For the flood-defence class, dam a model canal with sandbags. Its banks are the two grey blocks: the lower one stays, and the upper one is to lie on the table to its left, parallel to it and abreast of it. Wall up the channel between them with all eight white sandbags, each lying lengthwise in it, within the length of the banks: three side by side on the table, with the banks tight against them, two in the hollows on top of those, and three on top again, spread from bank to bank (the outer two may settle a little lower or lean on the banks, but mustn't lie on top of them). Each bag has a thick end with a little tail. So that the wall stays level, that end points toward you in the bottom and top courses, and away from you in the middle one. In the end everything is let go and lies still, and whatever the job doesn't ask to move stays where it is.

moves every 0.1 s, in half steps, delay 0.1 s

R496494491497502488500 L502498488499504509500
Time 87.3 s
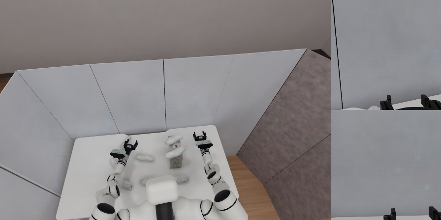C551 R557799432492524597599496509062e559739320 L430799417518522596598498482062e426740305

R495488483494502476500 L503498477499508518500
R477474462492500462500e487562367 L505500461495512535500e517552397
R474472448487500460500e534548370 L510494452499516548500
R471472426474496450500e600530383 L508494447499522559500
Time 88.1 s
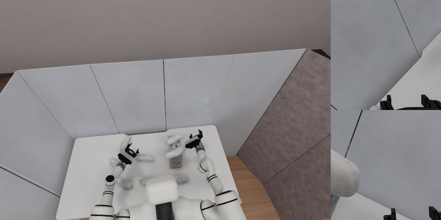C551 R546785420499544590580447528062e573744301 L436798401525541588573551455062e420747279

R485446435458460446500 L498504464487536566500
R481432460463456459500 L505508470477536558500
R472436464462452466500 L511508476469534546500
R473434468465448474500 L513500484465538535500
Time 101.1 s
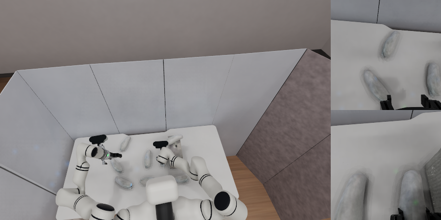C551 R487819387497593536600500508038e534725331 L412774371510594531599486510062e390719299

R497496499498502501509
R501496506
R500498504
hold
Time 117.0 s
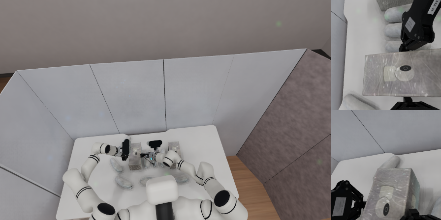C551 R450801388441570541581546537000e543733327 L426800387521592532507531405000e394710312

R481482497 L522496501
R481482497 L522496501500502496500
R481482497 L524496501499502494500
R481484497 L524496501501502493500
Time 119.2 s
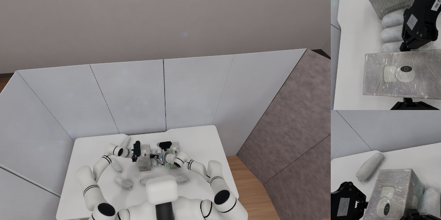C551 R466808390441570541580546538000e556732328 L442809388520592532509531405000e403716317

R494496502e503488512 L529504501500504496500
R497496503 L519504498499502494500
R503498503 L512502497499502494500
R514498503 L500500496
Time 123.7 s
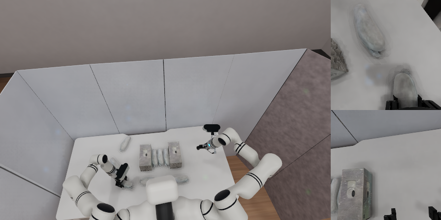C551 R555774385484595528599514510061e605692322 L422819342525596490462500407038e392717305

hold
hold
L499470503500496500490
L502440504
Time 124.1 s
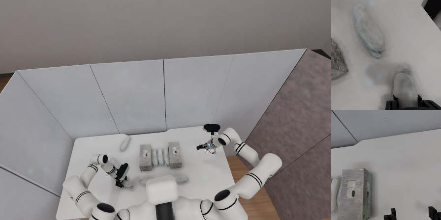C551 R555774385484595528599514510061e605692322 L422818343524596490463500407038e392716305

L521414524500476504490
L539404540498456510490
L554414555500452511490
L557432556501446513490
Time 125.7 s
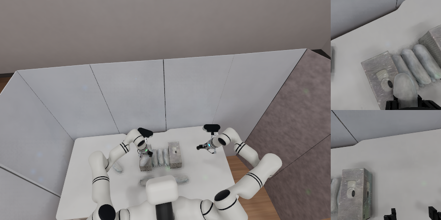C551 R555774385484595528599514510061e605692322 L464787382503598519595503470038e421704331

L562538543509450496490
L558554539508454494490
L536552519505474496490
L518542506502492499490
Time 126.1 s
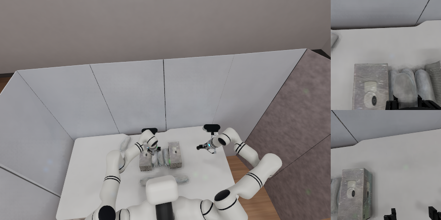C551 R555774385484595528599514510061e605692322 L475795392498597526600500506038e438707333

L504524500
L502508499
hold
hold
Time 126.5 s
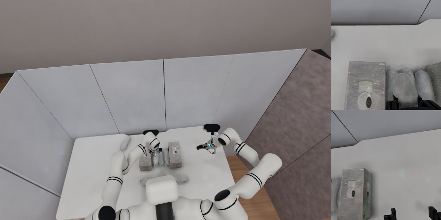C551 R555774385484595528599514510061e605692322 L476799392497597526600500509038e442710332

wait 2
L502520499
L504538498
L502542495
L498538496
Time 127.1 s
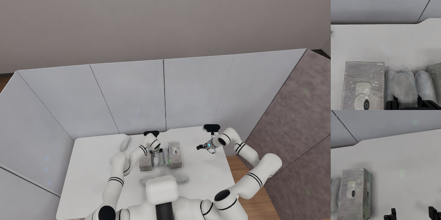C551 R555774385484595528599514510061e605692322 L477803392498596527600500508038e443711331

L498522496500500500514
L498508496500500500512
L499502498500500500510
hold
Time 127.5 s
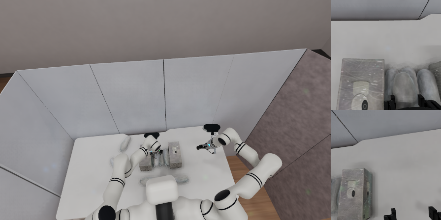C551 R555774385484595528599514510061e605692322 L477807392498596527600500508048e445713330

hold
hold
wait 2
R475510487498484496500 L498472501
R449520476498470494500 L498442501
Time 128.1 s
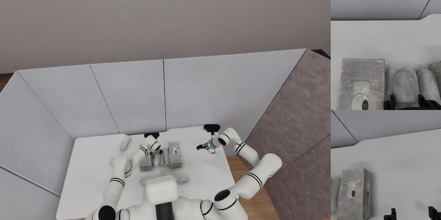C551 R555774385484595528598513512061e604692323 L477806392497596526600500508049e443713330

R414532461498454494500 L452436510507510506506
R397538452499442492500 L410446514515518509506
R386540446499436494500 L369474514517520514511
R383538450500436496500 L361492516520522516508
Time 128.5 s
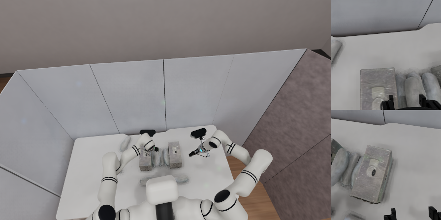C551 R539780377481596521589508545061e598696329 L466795393496594533600504499056e429710330

R382540448499436498500 L360506514520520517505
R382540448501436497500e429550537 L362512513519520518500
R384540447502438499500e424550530 L366518511517522519500
R384542441500438500500 L364520512519520518500
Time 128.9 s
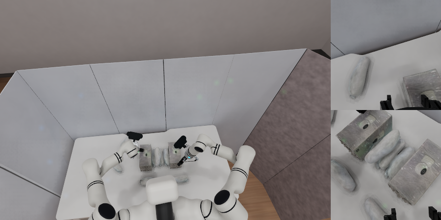C551 R517788367477597512559504580061e586704336 L439796397492587548597518483062e407711322

R385542445501438502500 L369528510517518519500e437522433
R381540446502436506500 L375534508515516520500e453528435
R385538445502440506500 L410538503510508513500
R389536443502444506500 L439536500506504508500
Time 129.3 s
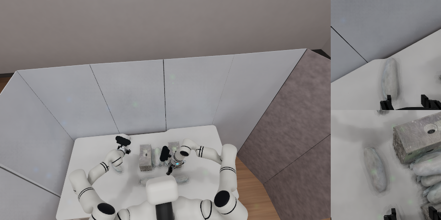C551 R496797358473596503517502599061e569710341 L415801400488580559590534473062e396715311

R411528453502456506500 L477520501
R434522463502468506500e447526492 L492510497
R467514479501484502500e473520492
R490506487
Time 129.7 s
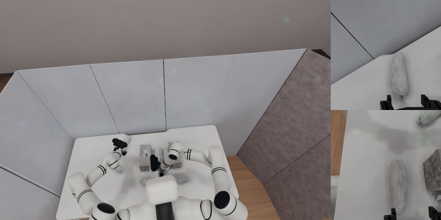C551 R480802350469595497488499599061e557715341 L410805400487578561589536473062e395716308

R500502496
hold
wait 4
R471518493
R443534487
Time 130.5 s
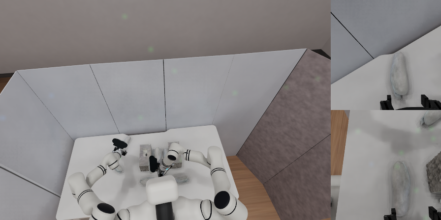C551 R479803350470595496487500599061e554716340 L410805400487578561589536472062e395716308

R423550478
R423562476
R446560480
R467552484
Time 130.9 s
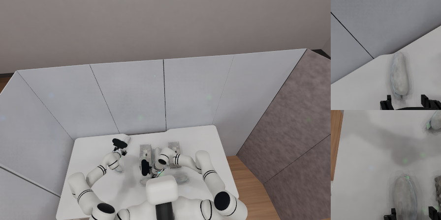C551 R466814348470595497487499599061e540720336 L410805400487578561589536472062e395717308

R485528491498502501460
R492508492498502501460
R497500499500502500460
R498500501500502500463
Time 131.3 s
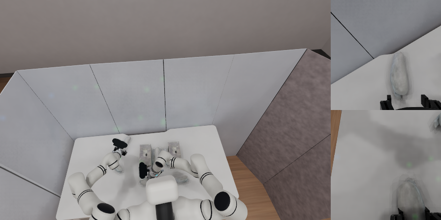C551 R463819346470595496488500599038e535722333 L410805400487578561589536472062e395717308

R498500501501500502463
R498500501501498502463
Re500492504
hold
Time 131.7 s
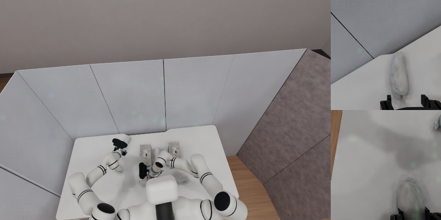C551 R463819346469595496487500599038e535723333 L410805400487578561589536472062e395717308

R502498504
R502498506
R502500504
R502500504
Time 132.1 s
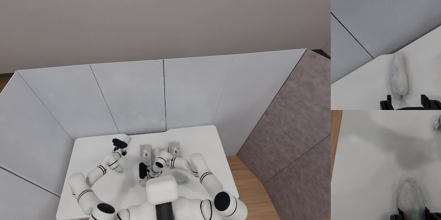C551 R463819346469595496487500599038e536721334 L410805400487578561589536472062e395717308

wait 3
R502468504499502498490
R502436506
R508402525501518497490
R522386541499534494490
R531400563501546491490
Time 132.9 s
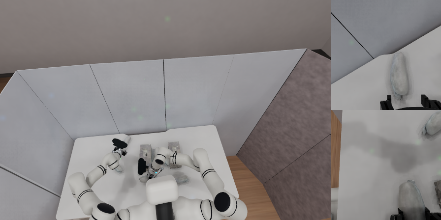C551 R464804347471596497499503600038e539715339 L410805400487578561589536472062e395717308

R538424573500556489490
R539448572502560490490
R537460571503560492490
R537474567502560495490
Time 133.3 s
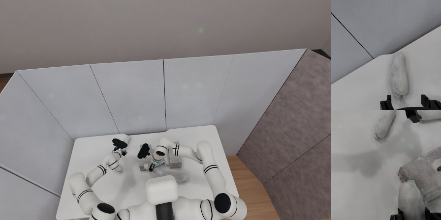C551 R471790360478597507541502591038e541706343 L410805400487578561589536472062e395717308

R536482569505562496490e500498500
R538492569506562498490e497506497
R539504562504562498490
R538514560504562500490
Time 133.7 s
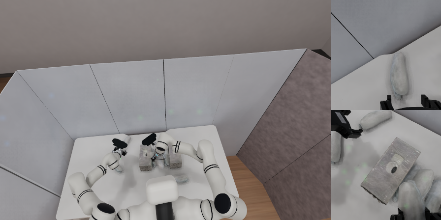C551 R478787375486597519578499562038e541704344 L410805400487578561589536472062e395717308

R535516561507560501490
R531530557508556503490
R530542555509554505490
R518548532506536504490
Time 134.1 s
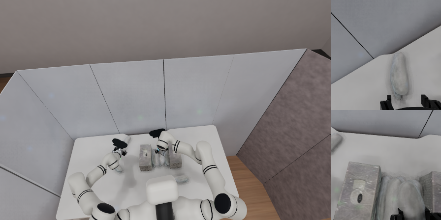C551 R486791389495596528598499521038e539706343 L410805400487578561589536472062e395717308

R510548513503518501490
R500530500501506502490
R501512497
R499504498
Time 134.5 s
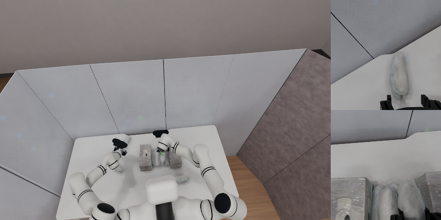C551 R488798392497595531600500508038e537710341 L410805400487578561589536472062e395717308

hold
hold
R503520497
R504540494499498498490
R503544492
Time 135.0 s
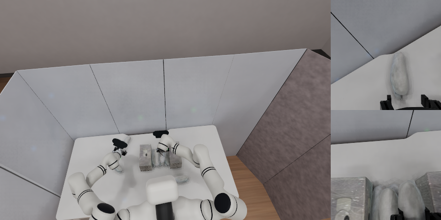C551 R488800392497595531600500508038e537711340 L410805400487578561589536472062e395717308

R499538492
R498522494498498501514
R498510494498498501512
R498504494499500503509
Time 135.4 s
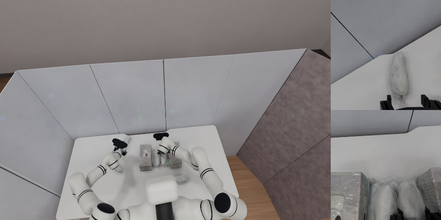C551 R489806392498595531600499510043e535713339 L410805400487578561589536472062e395717308

R495502493
R496502495
R496502495
R496502495
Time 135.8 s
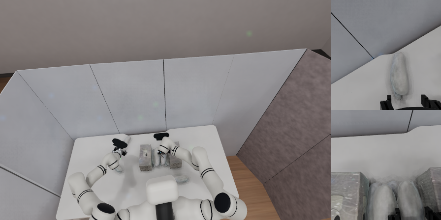C551 R489806392497595531600500509047e536713339 L410805400487578561589536472062e395717308

R494502496
R494502496
R496502495
R493502494
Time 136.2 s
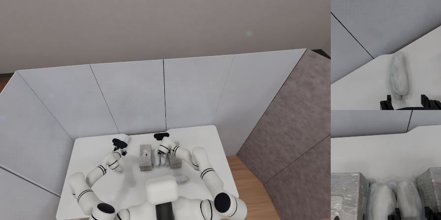C551 R489806392497595531600500509047e536713339 L410805400487578561589536472062e395717308

R493502494
R496502495
R496502495
R494502496
R498472494 L499518522498498496500
R499442494 L498534546499496494500
R545432498499500503507 L500546561499496494500
R593436499500500504507 L502556562499496494500
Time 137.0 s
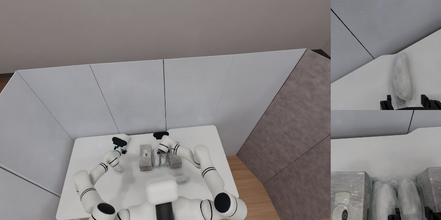C551 R489799390496595530599501511049e541711341 L408810406488579560590534474062e400718312

R628446500500504504511 L502546551500496496500
R636450499500504504508 L505534537
R637456496498504505505e641496473 L504516520501498497460
R641458494498504505500e632496459 L507504506500494496460
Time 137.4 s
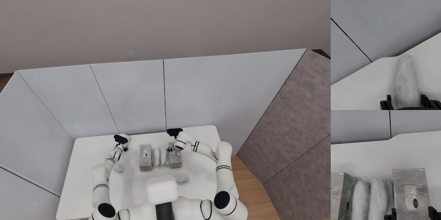C551 R510787389491595530599506511061e567707342 L408819414489580560591532474055e416722320

R643466489497504503500 L503498503502498499460
R641464488498504505500 L503498503500500500463
R638462491500504504500 L501498502500502500463
R637466490499504503500 L499498503500500500464
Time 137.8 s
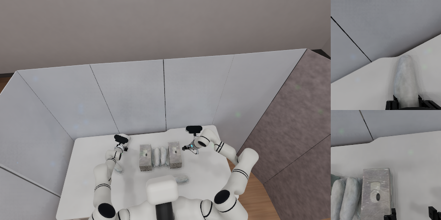C551 R536779387486595528599511512061e591704332 L408819415489580560592532475037e418723321

R609474491499504503500
R584484493499506503500
R543492495e518500477 L503498503
R518500497e503506492 L503498503
